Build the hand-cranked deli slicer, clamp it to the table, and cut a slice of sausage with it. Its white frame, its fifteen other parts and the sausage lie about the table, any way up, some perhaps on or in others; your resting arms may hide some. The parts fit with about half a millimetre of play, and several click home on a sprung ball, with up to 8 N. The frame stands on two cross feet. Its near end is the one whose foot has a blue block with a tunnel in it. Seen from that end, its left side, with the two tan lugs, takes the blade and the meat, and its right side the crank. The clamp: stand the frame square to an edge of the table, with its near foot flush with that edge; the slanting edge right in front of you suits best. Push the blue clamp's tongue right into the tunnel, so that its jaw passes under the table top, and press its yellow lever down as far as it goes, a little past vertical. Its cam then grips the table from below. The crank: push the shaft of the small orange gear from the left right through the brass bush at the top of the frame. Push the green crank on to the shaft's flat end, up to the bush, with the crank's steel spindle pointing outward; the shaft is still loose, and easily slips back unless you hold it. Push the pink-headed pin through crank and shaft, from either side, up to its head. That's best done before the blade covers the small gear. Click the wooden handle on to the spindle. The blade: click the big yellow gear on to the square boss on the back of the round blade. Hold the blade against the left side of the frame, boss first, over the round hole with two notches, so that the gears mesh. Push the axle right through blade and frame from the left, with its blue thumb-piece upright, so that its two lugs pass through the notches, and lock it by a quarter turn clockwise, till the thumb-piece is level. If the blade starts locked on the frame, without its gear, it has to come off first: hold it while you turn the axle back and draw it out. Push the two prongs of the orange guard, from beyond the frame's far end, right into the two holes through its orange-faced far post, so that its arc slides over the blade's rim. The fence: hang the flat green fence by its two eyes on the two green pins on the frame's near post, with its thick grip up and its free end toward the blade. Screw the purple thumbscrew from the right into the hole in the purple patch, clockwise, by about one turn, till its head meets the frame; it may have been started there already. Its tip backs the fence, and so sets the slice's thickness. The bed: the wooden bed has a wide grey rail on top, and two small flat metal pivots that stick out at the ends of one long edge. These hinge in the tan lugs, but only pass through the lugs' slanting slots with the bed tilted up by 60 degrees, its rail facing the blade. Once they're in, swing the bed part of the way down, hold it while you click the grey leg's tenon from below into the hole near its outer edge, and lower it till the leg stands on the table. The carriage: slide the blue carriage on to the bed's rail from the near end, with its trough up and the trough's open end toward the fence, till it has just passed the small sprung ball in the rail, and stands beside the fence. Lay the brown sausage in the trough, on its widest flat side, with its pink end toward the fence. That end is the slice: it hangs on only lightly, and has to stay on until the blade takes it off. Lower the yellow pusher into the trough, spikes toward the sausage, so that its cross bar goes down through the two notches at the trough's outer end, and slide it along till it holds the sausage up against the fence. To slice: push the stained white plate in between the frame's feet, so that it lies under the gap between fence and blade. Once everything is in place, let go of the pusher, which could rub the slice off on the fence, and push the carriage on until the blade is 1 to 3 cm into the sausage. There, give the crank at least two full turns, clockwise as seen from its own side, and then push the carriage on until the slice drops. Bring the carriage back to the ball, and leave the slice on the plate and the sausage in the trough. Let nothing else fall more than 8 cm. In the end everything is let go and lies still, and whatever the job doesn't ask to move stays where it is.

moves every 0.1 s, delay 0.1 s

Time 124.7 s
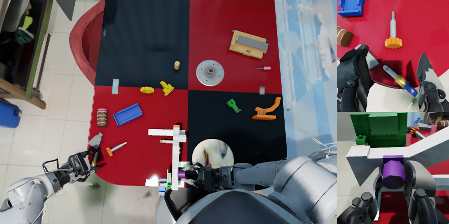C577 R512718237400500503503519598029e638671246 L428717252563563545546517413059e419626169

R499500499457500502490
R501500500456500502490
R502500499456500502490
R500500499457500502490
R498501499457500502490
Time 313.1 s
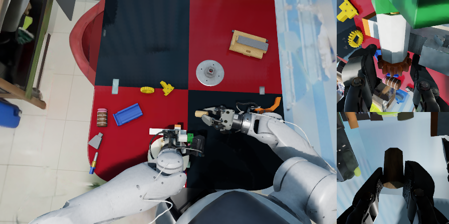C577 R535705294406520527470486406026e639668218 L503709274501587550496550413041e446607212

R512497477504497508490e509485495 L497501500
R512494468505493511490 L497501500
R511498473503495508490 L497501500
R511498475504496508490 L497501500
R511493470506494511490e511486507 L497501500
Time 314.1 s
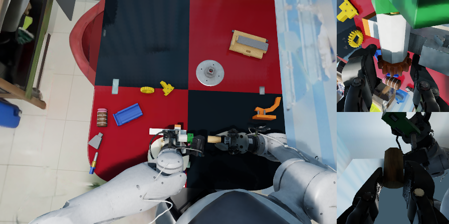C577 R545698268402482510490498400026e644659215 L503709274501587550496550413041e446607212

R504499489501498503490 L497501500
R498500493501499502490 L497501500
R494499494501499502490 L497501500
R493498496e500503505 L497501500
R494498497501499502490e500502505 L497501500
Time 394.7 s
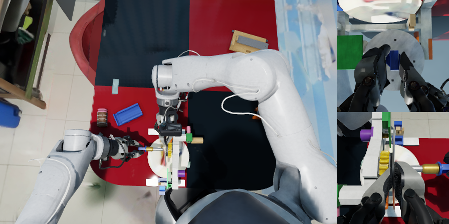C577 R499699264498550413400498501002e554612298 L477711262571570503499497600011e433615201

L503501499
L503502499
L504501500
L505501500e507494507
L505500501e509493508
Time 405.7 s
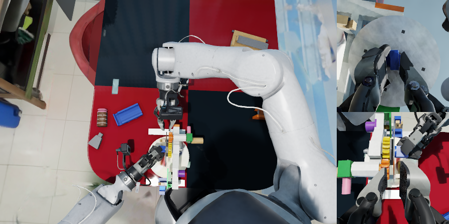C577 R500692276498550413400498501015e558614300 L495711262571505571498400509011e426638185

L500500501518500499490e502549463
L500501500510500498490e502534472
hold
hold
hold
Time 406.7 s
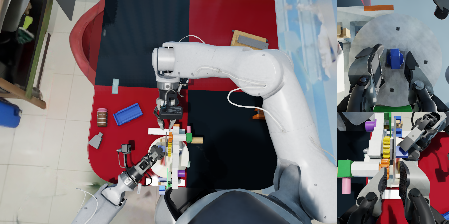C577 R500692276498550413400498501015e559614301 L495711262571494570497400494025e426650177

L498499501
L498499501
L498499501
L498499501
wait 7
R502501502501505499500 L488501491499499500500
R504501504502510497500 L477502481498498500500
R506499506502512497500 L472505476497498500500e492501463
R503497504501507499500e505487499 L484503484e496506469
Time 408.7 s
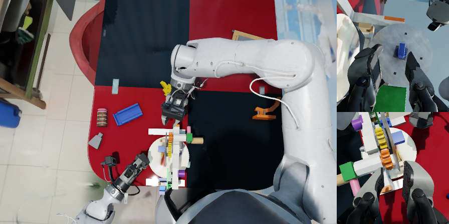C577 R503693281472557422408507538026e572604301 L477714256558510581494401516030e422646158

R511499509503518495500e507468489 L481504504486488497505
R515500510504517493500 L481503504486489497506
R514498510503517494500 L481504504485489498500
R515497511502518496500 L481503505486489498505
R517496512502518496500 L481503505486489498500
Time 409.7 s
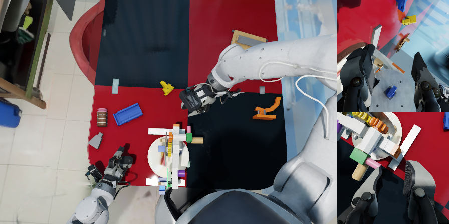C577 R520689295441568457453514587031e589580288 L455721260524554581470425559047e419637151

R530485518501520497500 L482503505486489498500
R531485518501519497500 L483504505486489498505
R531486518502519497500 L482502507486489499500
R531486518502519497505 L481503506486489498505
R531486517501519496505 L481503507486489498500
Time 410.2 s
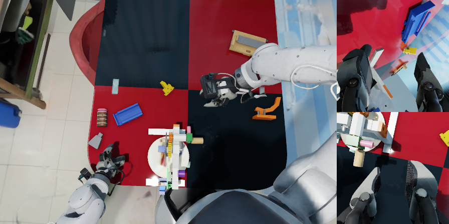C577 R536682304433572480487515598034e597571277 L445724262510574567453444568054e419635155

R531487517501519496500 L480504506486489499505
R532488516501519497500e507486474 L481503507486489499500
R532490515500519497500e506489477 L480504506486489499506
R531491515499519497500 L481504507486490499500
R531493513498519497500 L480504507485489498505
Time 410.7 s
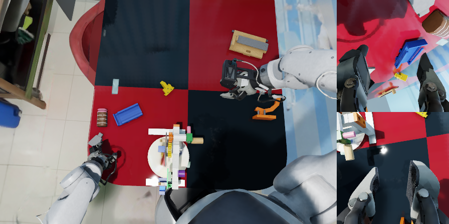C577 R551677312434575502521516596037e599564266 L434727263501589545437466569062e419634166

R532495511497519497500 L480504507486489498500e505505527
R532497509496519497500 L480504507486489499505e507506527
R532499508496519498500 L482506505485489498500
R532502506495518498500e501497493 L482505506485489498505
R532504504493518498500e503499496 L479504506486489499500
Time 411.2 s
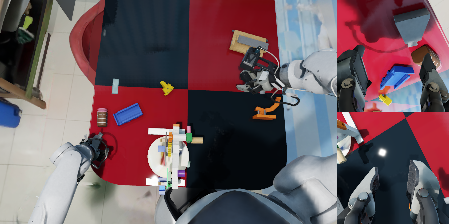C577 R567676317441579518553521582037e595561261 L424729265498598518422487561069e424636180

R529505503493518500500 L480504507486489499505
R530508502492518500500 L480505506485488499500
R530511499491517500500 L488503505491493499500e517516523
R530513498490517500500e510505507 L497502502e507515504
R529515497489517501500e517507507 L503504499
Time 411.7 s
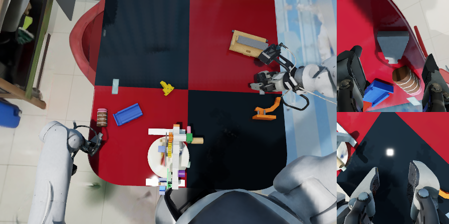C577 R581681317448582523575532558037e596562263 L416731267499600500413499550073e431639194

R526514497490516503500 L502502499
R526517495490515503500
R527520493488515503500e521512510
R526522490487515503500e528514508 Le500507497
R522521492488515505500 Le500508496
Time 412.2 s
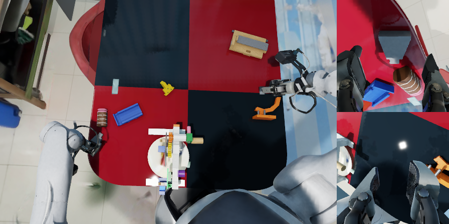C577 R594689315449584520585545527037e605568269 L416731267498600500414499551073e431641194

R522522490488514505507 L503501500
R524525488487514505507e527520510
R524526487487514505505e531522507
R521524490488514506500
R521524489487513506500
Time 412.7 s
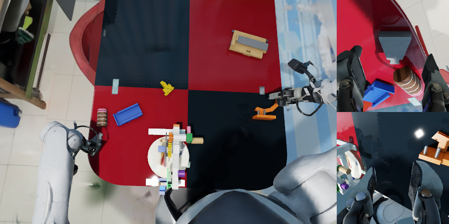C577 R605701309445583514583556495044e616577274 L417731267499600500414499550073e431643193

R523525488487513505500
R523526487487514505500
R523526487486514505500
R523526487486513505500
R522526488487513505500
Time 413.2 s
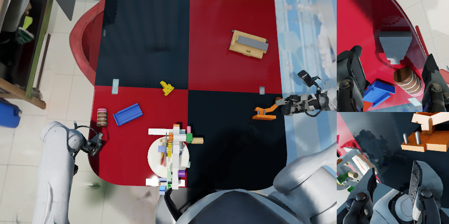C577 R615712304441580509573558465044e625589279 L417731267499600500414499550073e431643193

R522525488488514505505
R521525488488514505505e506535515 Le500505498
R515517489491507502500 Le500505498
R512515491491507502500
R512514495490511504500
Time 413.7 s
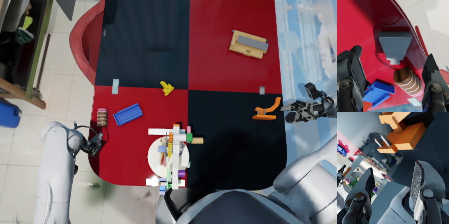C577 R624722299436576506558554439049e630604283 L417731267499600500413499550073e431644193

R510511494493508502500e500519508
R509510494491508501500e498516508
R509510494488511502500
R507508496493508502500
R505506497493508502500
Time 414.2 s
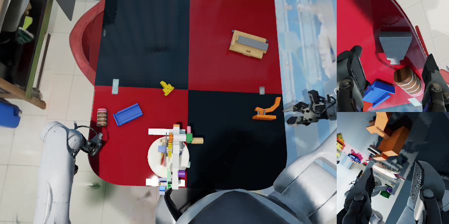C577 R628727297433574506544545422049e631612285 L417731267499600500414499550073e431644193

R505506498489512502500e498514505
R503505499493508502500e495512508
R504505496491507501500
R505505497488512501500
R503505500488514502508
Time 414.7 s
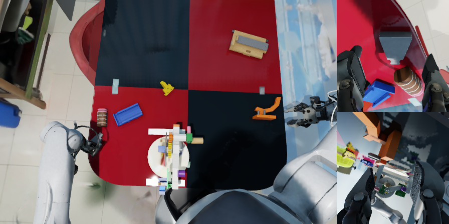C577 R630729297432573505529533410049e631616287 L417731267499600500414499550073e431644193

R502504500488514503508
R502503501488514502507e498510503
R502504501487513502500e497509504
R503504498486513502500
R503504500487514502500
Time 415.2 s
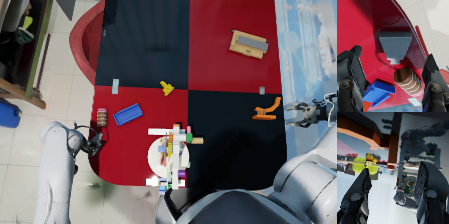C577 R631731297431572506501509400058e632620287 L417731267499600500414499550073e431644193

R501502500493508501500
hold
hold
hold
R492502501501500501481
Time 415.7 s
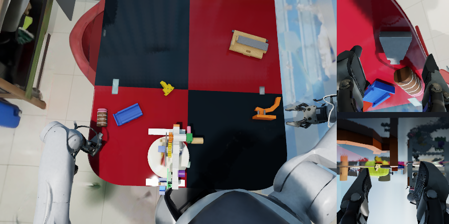C577 R631732297430572506494503400058e632621286 L417731267499600500414499550073e431644193

R484503502501499501481
R478505503501499501485
R479506503501499501494
R481505502
R485504502501500502500
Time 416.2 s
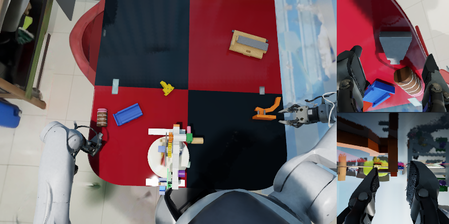C577 R623735297430571506495504400036e632621287 L417731267499600500414499550073e431644193

R489504502
R491506501
R492505501
R493504501
R494504501
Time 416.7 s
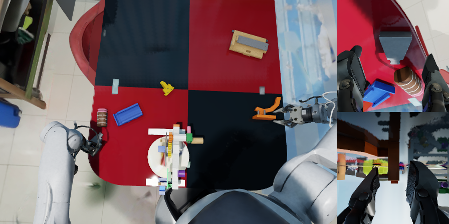C577 R620737298430571507495505400036e632622286 L417731267499600500414499550073e431644193

R494504500
R494504500
R495502500
R496500501
R498500501
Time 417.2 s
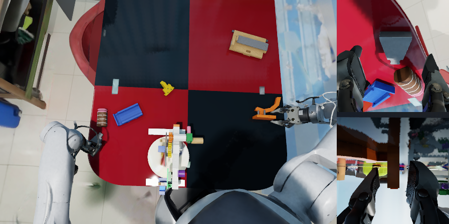C577 R618739298429570507495504400036e633622286 L417731267499600500414499550073e431644193

hold
hold
R499500501500500500464
R499500501500500500464
R499500500500500500478
R499499500500500500486
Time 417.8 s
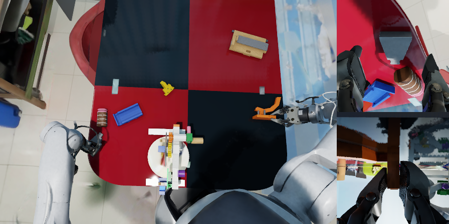C577 R618739298429570507495504400015e632622286 L417731267499600500414499550073e431644193

R499499500500500500486
R499499501500500500486
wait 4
R495478501502498500490
R490456501504496500490
R481464501507491499490
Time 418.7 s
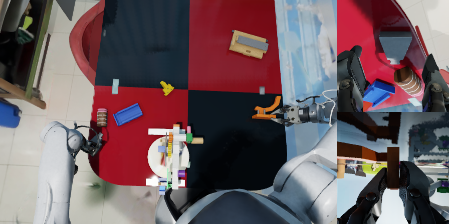C577 R615730298429570507497507400015e629617288 L417731267499600500414499550073e431644193

R471481501510487498490
R475492500507491499490
R473493502508491500490
R468493501511488499490
R473493502508491500490e485491506
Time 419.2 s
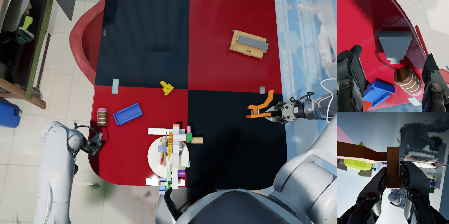C577 R602725299430571506517524404015e621607292 L417731267499600500414499550073e431644193

R474493502507491500490e484491506
R470495500510488499490
R475495500507491500490
R476495499508490500490
R472495500512487499490
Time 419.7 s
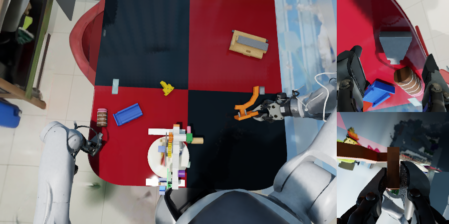C577 R590723300430571505533538413015e614601294 L417731267499600500414499550073e431644193

R470493500513486499490
R475494499513486499490
R479495498513486500490
R482496497513486500490
R485497497513486500490
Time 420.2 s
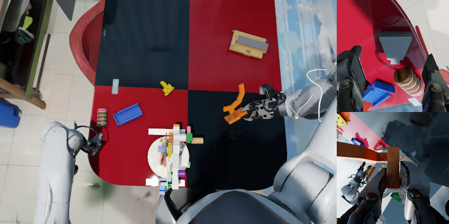C577 R578720300429570505550555434015e607598295 L417731267499600500414499550073e431644193

R486497497513486500490
R487498497513486499490e496496499
R487498497512486499490e500495497
R485495501513487501490
R485495500514487501490
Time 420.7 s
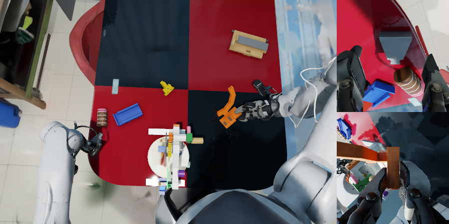C577 R571718300428570504565569467015e602596296 L417731267499600500414499550073e431644193

R485497498513486500490e495496499
R485497497513486500490e505494496
R480494503514487502490
R478494502513487501490
R476494502514486500490e511492492
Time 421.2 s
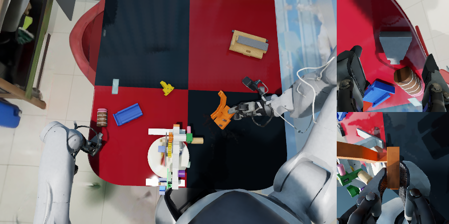C577 R564717300428569504569572499015e600594296 L417731267499600500414499550073e431644193

R474493502514486500490e519492490
R467489507514488502490
R464489507513487502490
R464490506514486501490
R465491506514486500490e498497499
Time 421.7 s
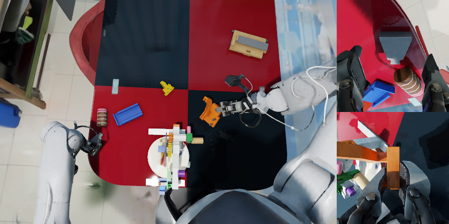C577 R548713303428569503565566537015e602591293 L417731267499600500414499550073e431644193

R466491505513486500490e497498500
R465490506514486501490
R465491506514485501490
R466492505513485500490
R467493506514486500490
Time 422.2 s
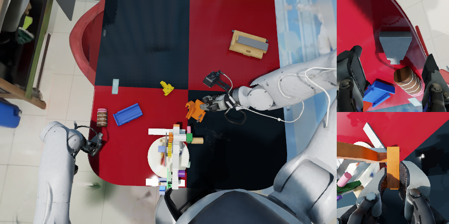C577 R531709306427569502552553567015e597589294 L417731267499600500414499550073e431644193

R467493506514486500490
R469494503513486500490
R470494502514486500490
R474496498514486499490
R477497495514485499490
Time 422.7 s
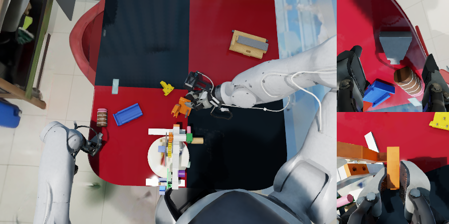C577 R516706307427569501532532589015e588588294 L417731267499600500414499550073e431644193

R481499492513485499490e486500500
R483500491513486500490e488500500
R483499489513486500490
R485500487512487499490
R490500490507491499490
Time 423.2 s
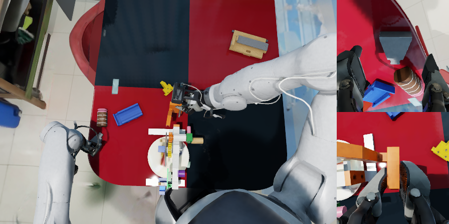C577 R507705303428569501509508599015e581587294 L417731267499600500414499550073e431644193

R495501489503495500490
R497501490502498500490
R497501488501498500490
R497500490
R498500492501498500490
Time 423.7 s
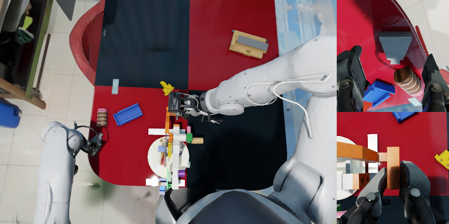C577 R506705299428570500504504600015e577586293 L417731267499600500414499550073e431644193

R498500493
R498500493
R498500493501499500490
R499500494
R499500496e503502502
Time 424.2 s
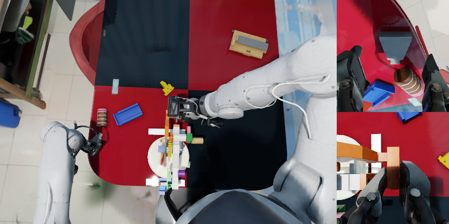C577 R505705296429570500502502600015e577586293 L417731267499600500414499550073e431644193

Re504502502
hold
hold
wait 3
R499501498501499499490
R499501496503498499490
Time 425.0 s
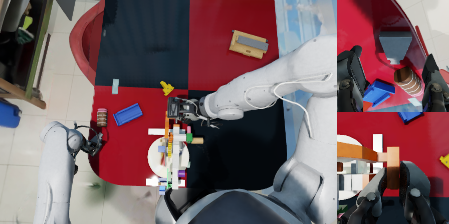C577 R505705296429570500502502600015e577586293 L417731267499600500414499550073e431644193

R499501495
R500501493
R500501493
R500501493
R500501494
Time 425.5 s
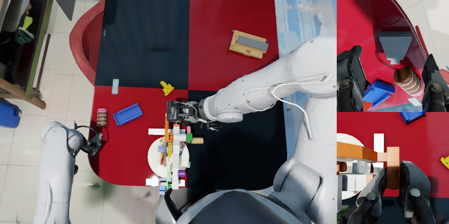C577 R505705293429570501500499600015e576586293 L417731267499600500414499550073e431644193

R500500494
R500500494
R500500494
R500500492
R500501490
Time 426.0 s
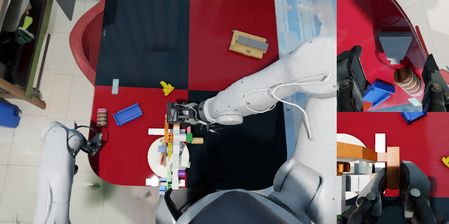C577 R505705293429570502501498600015e576586293 L417731267499600500414499550073e431644193

R500501488
R500501487
R500500500500500500490
hold
hold
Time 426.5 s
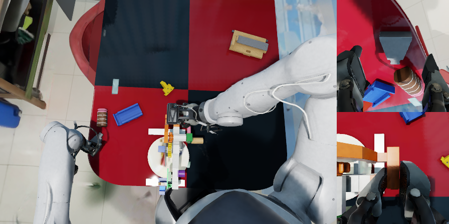C577 R505705292429570503502497600015e576585293 L417731267499600500414499550073e431644193

hold
R501500498499499499490
R501500498497499499490
R501500497
R501500499
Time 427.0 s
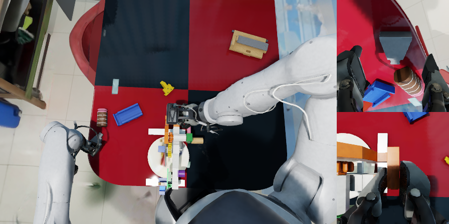C577 R505705291429571500501500600015e576585292 L417731267499600500414499550073e431644193

R501500497
R501500495
R501500494
R500500493
R500500492
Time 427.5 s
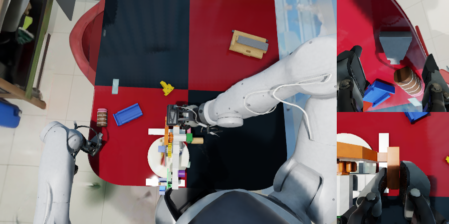C577 R505705290429571501501500600015e576585292 L417731267499600500414499550073e431644193

R500500493
R500501493
R500501492
R501500494
R501500495
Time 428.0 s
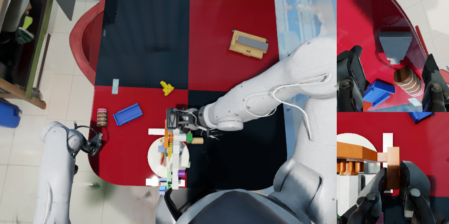C577 R505705287429571501501500600015e575585292 L417731267499600500414499550073e431644193

R500500493
R500500493
R500500493
R500500493
R500500493
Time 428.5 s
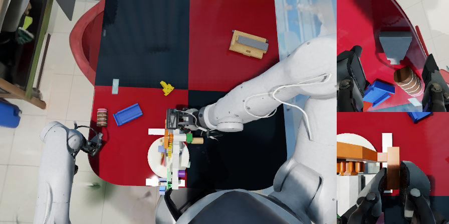C577 R505705287430571502502499600015e575585292 L417731267499600500414499550073e431644193

R500500493
R500500493
R500500493
R500500493
R500500493499499499515
R500500493499499499515
R500501494499499500512
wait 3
